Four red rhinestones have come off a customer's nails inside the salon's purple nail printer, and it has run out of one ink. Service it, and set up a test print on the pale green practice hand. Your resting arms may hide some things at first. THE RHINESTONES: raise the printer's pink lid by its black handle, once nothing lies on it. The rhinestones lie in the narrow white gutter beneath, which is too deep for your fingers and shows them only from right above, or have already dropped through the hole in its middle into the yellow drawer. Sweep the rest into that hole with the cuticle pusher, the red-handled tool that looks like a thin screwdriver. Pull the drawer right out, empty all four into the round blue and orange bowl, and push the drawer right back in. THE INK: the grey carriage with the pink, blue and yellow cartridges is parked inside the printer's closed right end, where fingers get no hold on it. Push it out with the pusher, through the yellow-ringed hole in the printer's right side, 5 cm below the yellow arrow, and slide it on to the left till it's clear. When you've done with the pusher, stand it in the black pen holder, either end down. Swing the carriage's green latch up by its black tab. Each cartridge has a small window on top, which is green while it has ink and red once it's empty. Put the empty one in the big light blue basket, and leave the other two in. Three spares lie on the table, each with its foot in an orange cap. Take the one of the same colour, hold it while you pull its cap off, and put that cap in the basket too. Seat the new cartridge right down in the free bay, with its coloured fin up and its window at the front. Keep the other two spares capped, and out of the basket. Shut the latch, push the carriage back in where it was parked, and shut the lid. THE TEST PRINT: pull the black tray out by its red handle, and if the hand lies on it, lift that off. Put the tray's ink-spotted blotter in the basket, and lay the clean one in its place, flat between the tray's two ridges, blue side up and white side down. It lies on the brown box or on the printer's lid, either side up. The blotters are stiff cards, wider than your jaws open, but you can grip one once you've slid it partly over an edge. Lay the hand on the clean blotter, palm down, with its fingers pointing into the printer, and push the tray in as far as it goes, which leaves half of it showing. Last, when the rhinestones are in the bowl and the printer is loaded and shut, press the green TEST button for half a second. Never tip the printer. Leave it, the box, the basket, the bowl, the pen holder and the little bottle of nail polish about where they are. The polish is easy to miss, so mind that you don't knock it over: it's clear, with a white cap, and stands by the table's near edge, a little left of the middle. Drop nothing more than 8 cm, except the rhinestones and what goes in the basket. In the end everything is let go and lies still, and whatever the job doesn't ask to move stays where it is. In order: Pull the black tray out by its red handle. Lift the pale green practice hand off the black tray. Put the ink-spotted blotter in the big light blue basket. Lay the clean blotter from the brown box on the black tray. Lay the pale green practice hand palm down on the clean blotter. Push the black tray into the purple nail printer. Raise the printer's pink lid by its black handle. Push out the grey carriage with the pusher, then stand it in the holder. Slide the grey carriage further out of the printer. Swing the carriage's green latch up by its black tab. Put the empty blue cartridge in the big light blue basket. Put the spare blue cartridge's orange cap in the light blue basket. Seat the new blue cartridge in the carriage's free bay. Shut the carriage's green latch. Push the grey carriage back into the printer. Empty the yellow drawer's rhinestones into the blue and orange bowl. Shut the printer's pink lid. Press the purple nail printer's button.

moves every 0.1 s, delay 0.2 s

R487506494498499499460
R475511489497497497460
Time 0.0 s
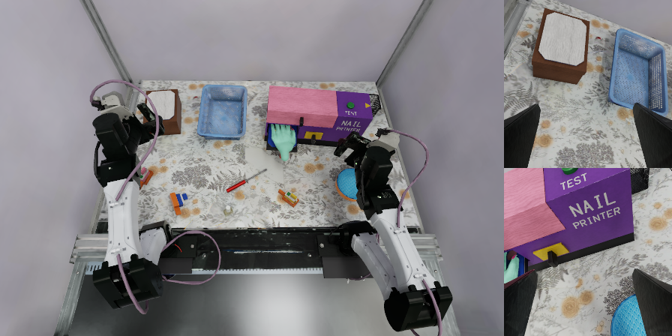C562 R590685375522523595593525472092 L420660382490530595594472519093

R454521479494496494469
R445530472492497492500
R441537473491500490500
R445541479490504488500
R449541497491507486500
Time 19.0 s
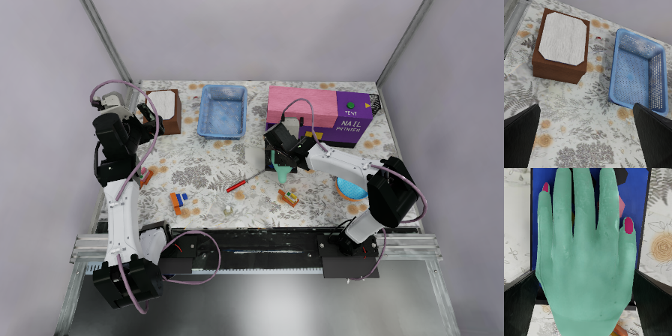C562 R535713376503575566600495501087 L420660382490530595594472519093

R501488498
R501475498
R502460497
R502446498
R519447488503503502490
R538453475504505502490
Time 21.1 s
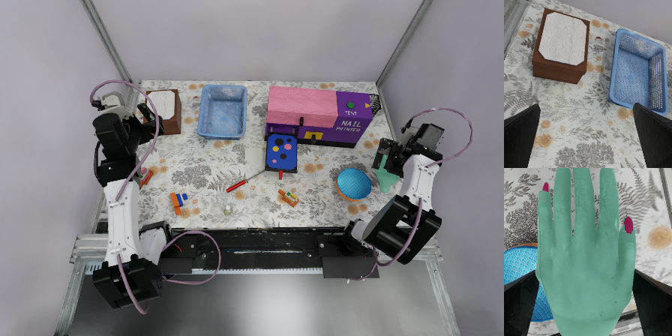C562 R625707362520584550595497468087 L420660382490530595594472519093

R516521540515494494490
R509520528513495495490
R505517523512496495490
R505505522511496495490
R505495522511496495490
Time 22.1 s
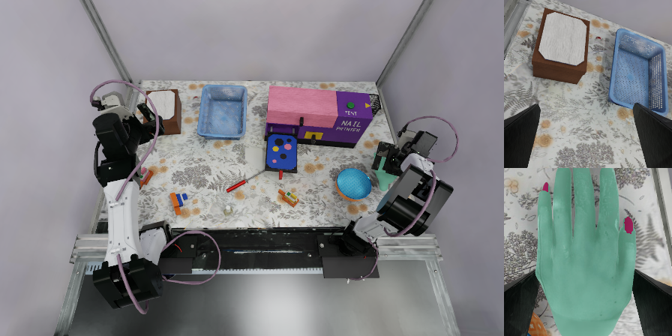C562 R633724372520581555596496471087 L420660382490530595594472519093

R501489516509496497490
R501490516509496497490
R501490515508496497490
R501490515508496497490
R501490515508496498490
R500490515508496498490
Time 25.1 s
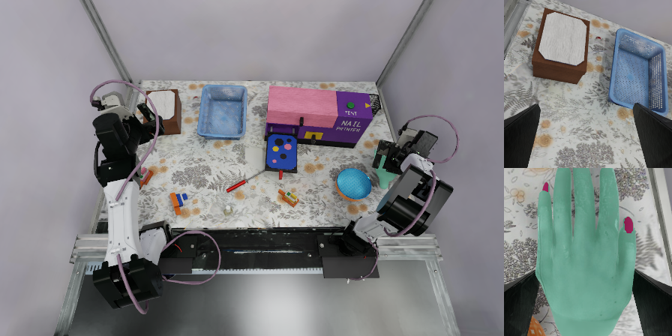C562 R633723374520578559596496473087 L420660382490530595594472519093

R499495505503499499490
R499495504
R499495504
R499495504
R499495504
R499495504
R499496504
R500496503
R500496503
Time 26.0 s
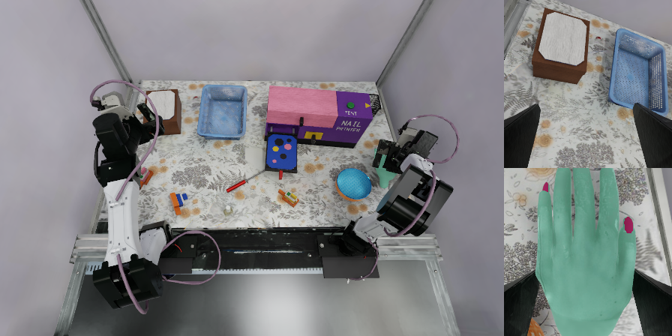C562 R634722375520577561596496474087 L420660382490530595594472519093

R499496502
R499496502
R499496502
R499496502
R499496502
R499496502
R499496502
R499496502
R500496502
R500497501
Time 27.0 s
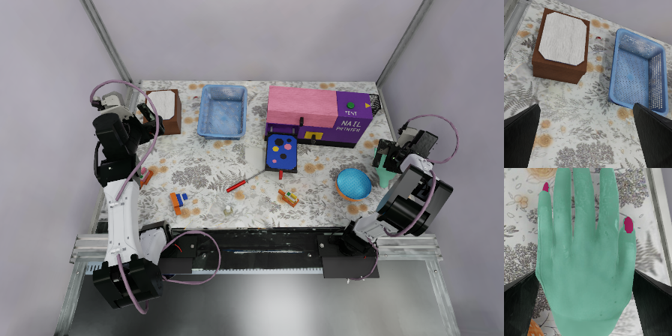C562 R634722375520576562596496474087 L420660382490530595594472519093

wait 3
R501506501
R501513501
R501519501
R500523501
R501523501
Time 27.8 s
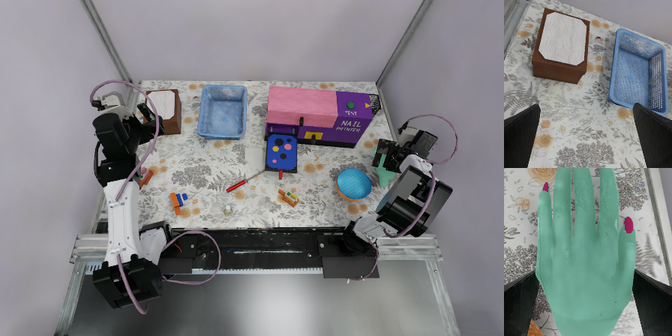C562 R634722376521575563596495474087 L420660382490530595594472519093

R501521502
R501518502
R502516502
R501514501
R500515500
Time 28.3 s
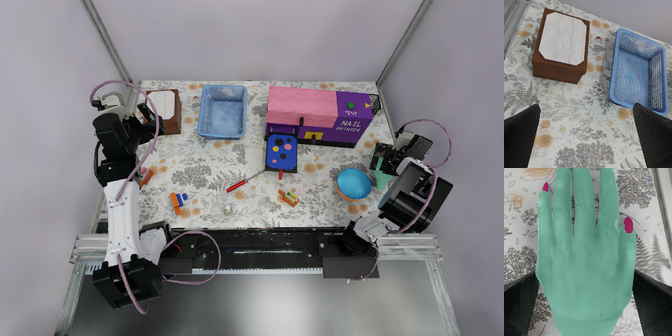C562 R634727376521575563596495474087 L420660382490530595594472519093

R500516500
R500516499
R499514499
R499512499
R499510499
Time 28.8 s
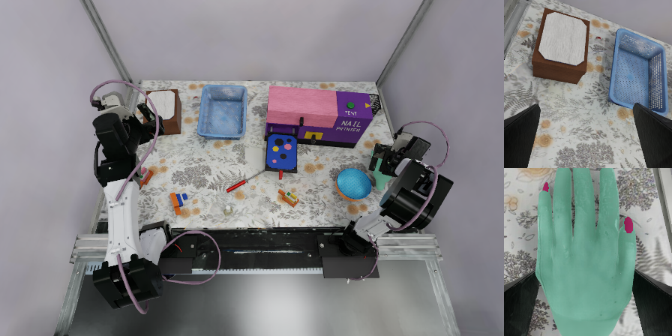C562 R634730377521574563596495474087 L420660382490530595594472519093

R499509499
R499510498
R499510498497500502490
R499510498497500502490
R499510498497500502490
R499510498497500502490
R499510498498500502490
R499508498
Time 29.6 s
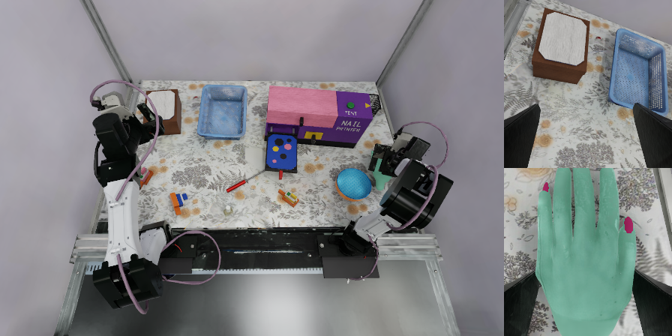C562 R634730377521574564596495474087 L420660382490530595594472519093

R500504499
hold
hold
R500501500500500500514 L500500500500500500480
R500501500500500500506 L500500500500500500480
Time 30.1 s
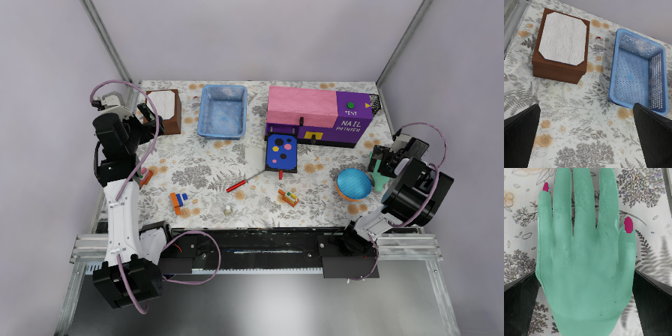C562 R634732376520576562597496474087 L420660382490530595594472519093

R500501500500500500506 L500500500500500500485
R499503497
R497506493496501502500
R496507492495501502500
R496507492495501502500
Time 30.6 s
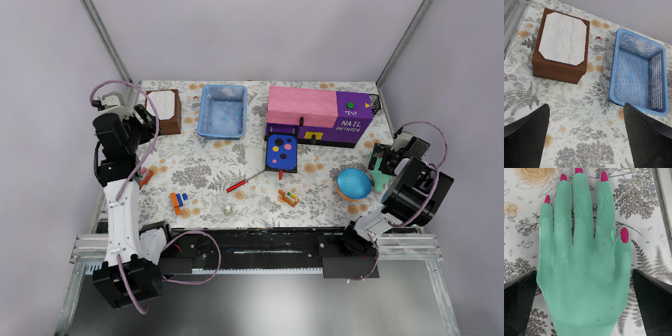C562 R635731379521573565597495475092 L420660382490530595594472519073

R494503484495501502500 L513508499498502495500
R492499477495501502500 L525515497496505490500
R490487470495501502500 L546530495492509480500
R488480464494501503500 L562542492488512473500
R477473467492500505500 L573548490486514467500
R465471472489498507500 L578547489485514465500
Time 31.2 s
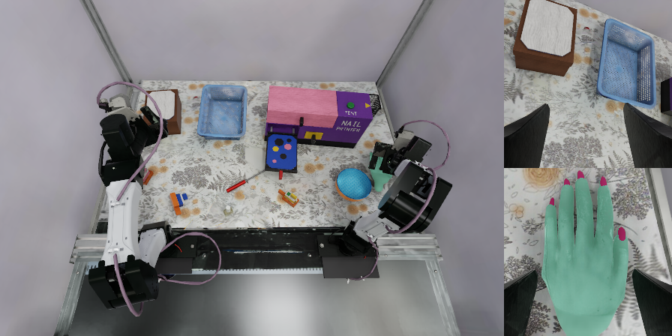C562 R634725378522570568597493475092 L428665383498535594592464515073

R442476486487496509500 L578543490486514463500
R424480499486495510500 L579538493488513462500
R413490502484496511500 L579536495489513461500
R415497499482500510500 L581534496489513461500
R421498496483504507500 L580527498491513461500
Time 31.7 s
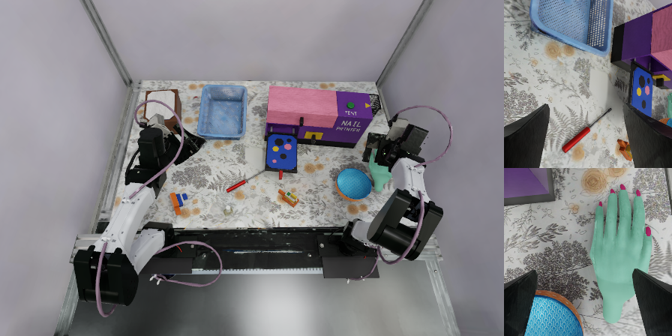C562 R617709379513570570599496486092 L456689379532547582573433510073

R425499496484506505500 L579519499493512460500
R428501497485508503500 L569508501497510463500
R431502499485509501500 L561499502499509465500
R433501501486509500500 L547483505504506470500
R435499502488509499500 L537477506506505474500
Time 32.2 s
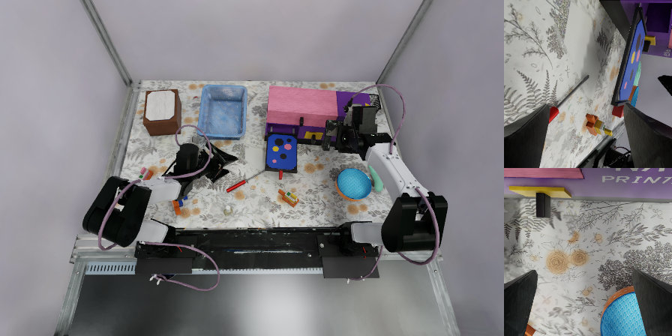C562 R578704384496576565600506499092 L485716376561548563545414522073

R444502502489509498500 L523473504508503481500
R452505501490509496500 L514474504508502487500
R475520498491509495500 L507478503507502492500
R494534495492509493500 L505484501505502495500
R511540492493509492500 L504490499503502497500
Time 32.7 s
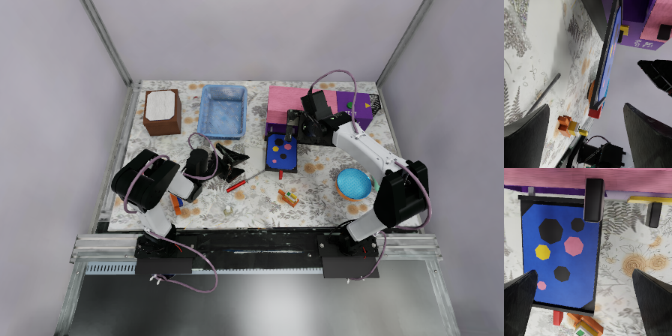C562 R546701389490580559599512501092 L495715378572532562526405519073

R516540493495508492500 L503492499502502497500
R515536493495506492500 L503493499502502497500
R514532495496505493500 L503493499502502498500
R513528495497504493500 L503494499502502498500
R514528495497504493500 L502495499
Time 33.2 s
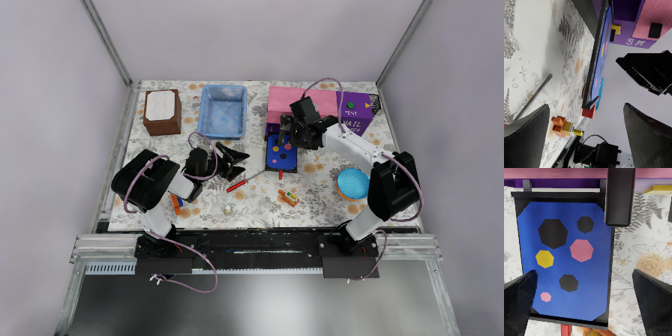C562 R543709388493582557599511496092 L496713378573530562524405518073

R514523494496504493500 L502495499
R514519494496504492500 L502495499
R514516493496504492500 L502495499
R515516492495504492500 L502495499
R515516491495504492500 L502495500
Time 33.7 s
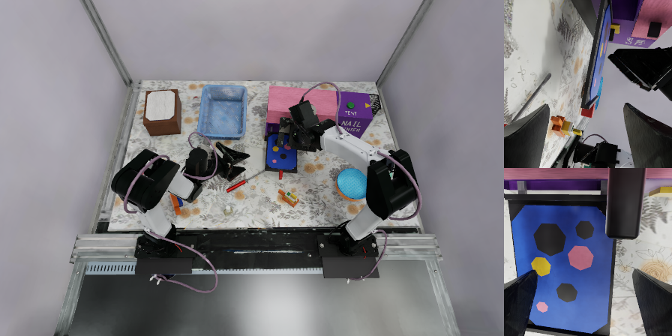C562 R543713389492581558599512496092 L496713378573529562524404517073

R515516491495504492500 L502496500
R515516491495504492500 L501498500
R515516491495504492500 L501498501
R515517491494504492500 L501498501
R515517491494504492500
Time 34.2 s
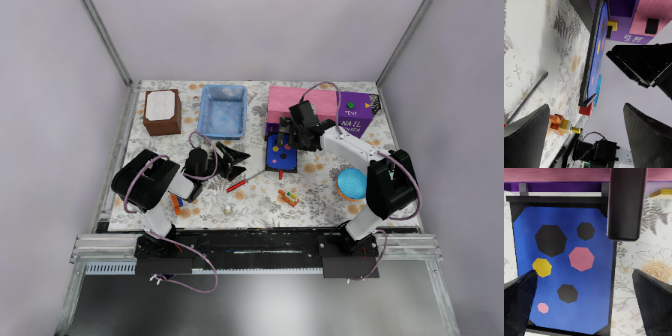C562 R543713389492581558599512496092 L497712378574528561523404516073

R514516490494504492500
R514513490495503493500
R513512490495503493500
R513512490495503494500
R513512490495503494500
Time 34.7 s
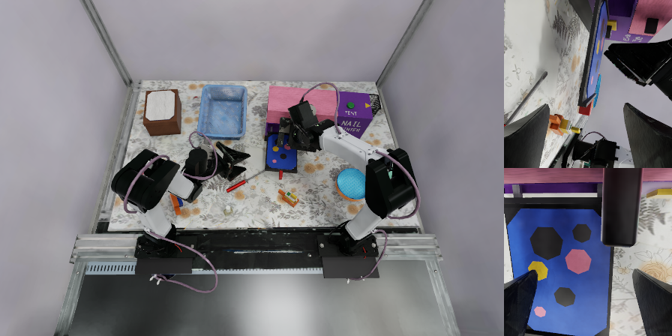C562 R543714390494581558599511495092 L497712378574528561523404516073

R513512490495503494500
R513512490495503494500
R513512490495502494500
R511510490495502494500
R509508492496502495500
R507506495497501496500
R505505495497501497500
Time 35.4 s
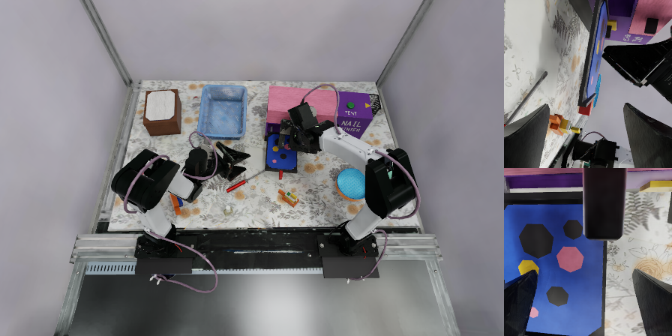C562 R545715388497582556599508494092 L497712378574528561523404516073

R505505495497501497500
R505505495497501497500
R504505496498500497500
R504504496498500498500
R504504496498500498500
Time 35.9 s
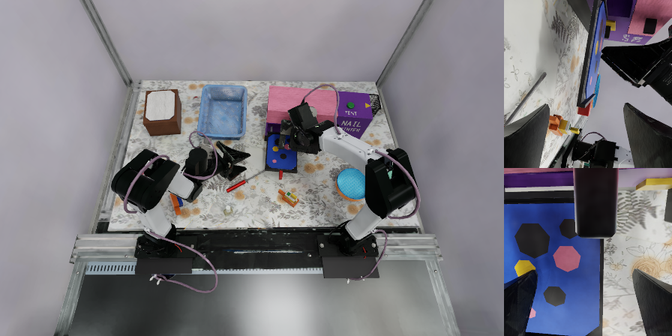C562 R546716388498583556599507493092 L497712378574528561523404516073

R504504496498500498500
R504504496498500498500
R504504496498500498500
R503504496
R503503497
R503502498
R502501499
R502501499
R502501499
R502501499
R502501499
R502501499
R502501499
R502501499
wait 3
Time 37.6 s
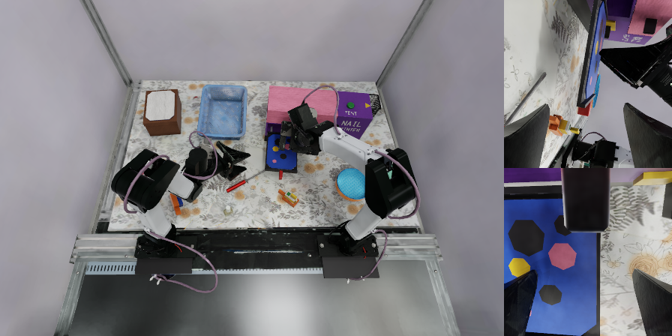C562 R546716387499584555600506493092 L497712378574528561523404516073

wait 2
R496502501
R492503501
R487504501
R481504501
R474504502
R469505502
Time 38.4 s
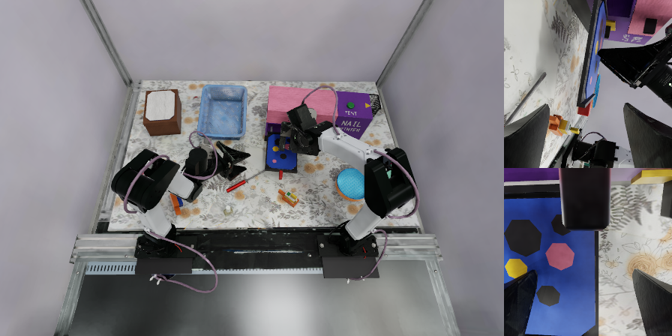C562 R546717387501583555600504492092 L497712378574528561523404516073

R467505501
R468505500
R472503499497500502500
R474502499497500502500
R475500498497499504500
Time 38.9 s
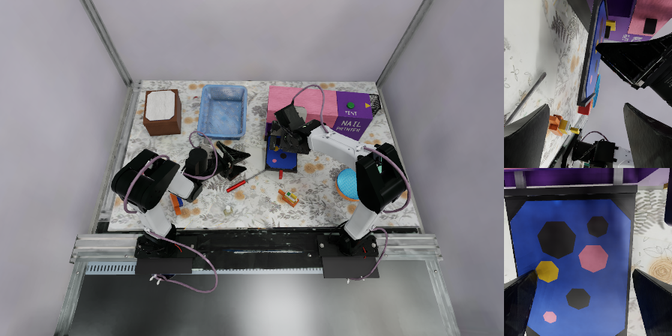C562 R539716388503582557600502492092 L497712378574528561523404516073

R476498497498499505500
R481488496498498506500
R488478496497499506500
R496464495498499506500
R504451495499499506500
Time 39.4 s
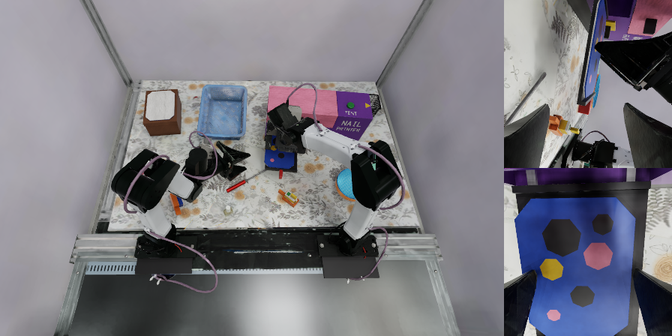C562 R536716388505583556600500492093 L497712378574528561523404516073

R511454493500500505500
R514458491501500505500
R514466492502499505500
R510475493501498504500
R507481494501498504500
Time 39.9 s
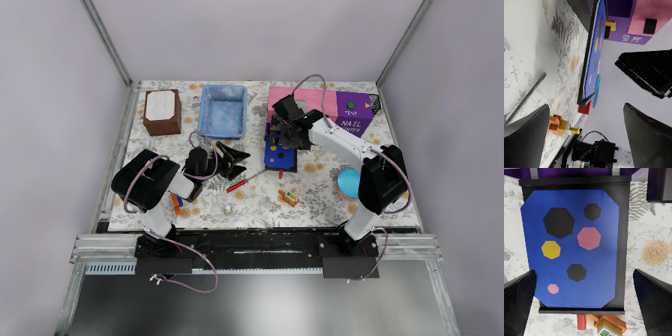C562 R539706385504584554600501491093 L497712378574528561523404516073

R506485493500498503500
R506486494501498504500
R507486493501498504500
R508486493501499504500
R505486495501499503500
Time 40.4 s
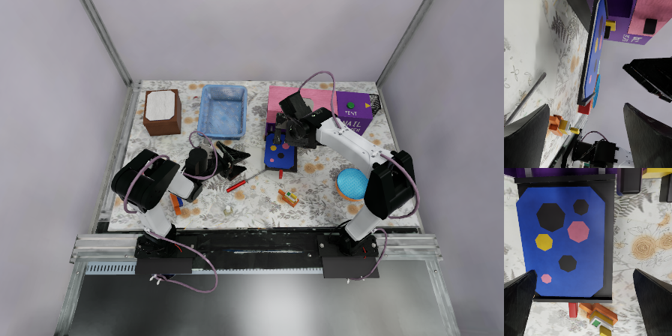C562 R542702384503584554600502492093 L497712378574528561523404516073

R502488496501499503500
R500491497501498503500
R499491498501498503500
R499491498501499504500
R499491498501499504500
